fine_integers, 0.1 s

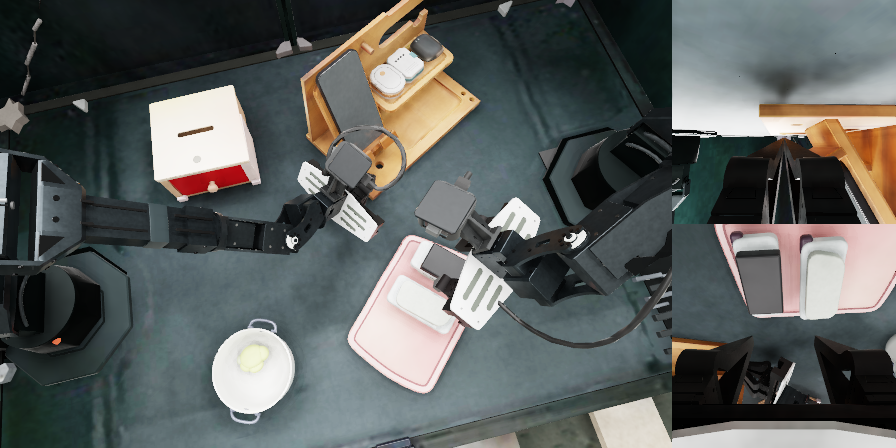R -92 -127 132, 27 29 -92, -68 73 3, 54. L 93 -69 38, 48 -73 -48, 84 55 1, 0. Camera -181 22 665, 32 -3 -95, -22 -97 -5
-9158,-12707,13189,-10085,25755,2431,5396,9265,-6911,3815,10169,18693,-5918,0

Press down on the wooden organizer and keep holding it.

-11787,-11570,12902,-10621,25747,2363,5488,9280,-6905,3810,10161,18694,-5906,0
